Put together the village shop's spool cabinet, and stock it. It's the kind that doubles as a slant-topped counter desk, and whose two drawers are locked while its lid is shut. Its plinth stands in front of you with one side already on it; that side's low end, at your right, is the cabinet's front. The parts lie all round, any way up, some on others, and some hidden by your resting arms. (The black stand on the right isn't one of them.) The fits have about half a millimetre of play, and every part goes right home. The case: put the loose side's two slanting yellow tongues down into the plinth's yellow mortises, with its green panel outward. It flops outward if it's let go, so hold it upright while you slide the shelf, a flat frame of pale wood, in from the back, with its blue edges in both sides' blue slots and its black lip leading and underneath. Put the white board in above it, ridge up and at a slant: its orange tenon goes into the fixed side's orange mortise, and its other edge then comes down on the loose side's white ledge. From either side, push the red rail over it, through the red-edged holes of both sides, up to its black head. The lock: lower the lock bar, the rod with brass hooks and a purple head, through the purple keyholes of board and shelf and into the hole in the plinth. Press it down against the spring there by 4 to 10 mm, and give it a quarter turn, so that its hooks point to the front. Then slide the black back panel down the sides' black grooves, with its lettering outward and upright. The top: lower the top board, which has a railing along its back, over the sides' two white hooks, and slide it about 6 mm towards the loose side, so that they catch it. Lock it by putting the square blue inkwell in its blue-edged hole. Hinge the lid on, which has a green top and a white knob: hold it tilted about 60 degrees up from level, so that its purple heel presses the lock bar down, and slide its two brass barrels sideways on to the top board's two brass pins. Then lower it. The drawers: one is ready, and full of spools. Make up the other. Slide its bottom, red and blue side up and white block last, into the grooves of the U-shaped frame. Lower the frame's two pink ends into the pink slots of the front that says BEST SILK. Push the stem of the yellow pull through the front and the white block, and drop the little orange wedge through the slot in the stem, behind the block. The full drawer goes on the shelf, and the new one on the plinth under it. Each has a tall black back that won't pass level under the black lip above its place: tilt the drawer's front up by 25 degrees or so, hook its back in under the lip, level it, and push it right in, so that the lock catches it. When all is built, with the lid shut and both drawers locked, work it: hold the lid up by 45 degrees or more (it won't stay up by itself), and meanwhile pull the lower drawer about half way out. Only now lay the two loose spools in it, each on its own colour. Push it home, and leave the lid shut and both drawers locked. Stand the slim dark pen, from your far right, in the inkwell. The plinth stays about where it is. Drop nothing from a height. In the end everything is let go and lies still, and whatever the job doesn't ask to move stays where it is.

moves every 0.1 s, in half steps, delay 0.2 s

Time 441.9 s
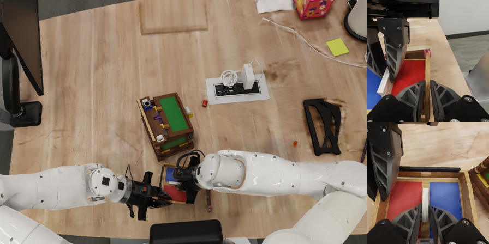C566 R492772315450587506511500599008e600703297 L487770300576564491488500401006e391669281

R496498500
hold
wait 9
R498498500500500500514
R498500500500500500510
R500500500500500500507
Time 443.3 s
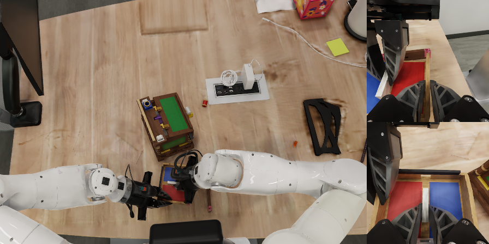C566 R491772315451587506511500599009e599703298 L487770300576564491488500401006e391669281

Re499474512
R512484501e509458509
R526468502
R528456500
R528456498
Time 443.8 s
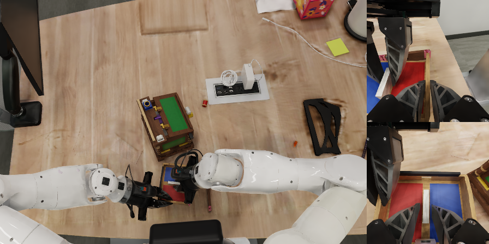C566 R492770315451587505511501599017e599699299 L487770300577564491488500401006e391669281

R516472503e514466495
R506490502e504476502
R504500500
hold
hold
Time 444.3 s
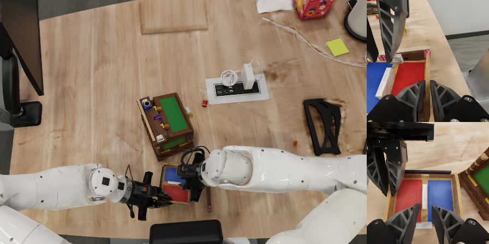C566 R496763315451587506512500599017e603693297 L487770300576564491488500401006e391669281

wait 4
L528512494500490500495
L557522488500482500495
R544506503490492505519 L570524470496484498495
R588512504479482511519e556450435 L568524468496486498495e546524563
R621518522481486509511e557456423 L552520471496490500495e548512559
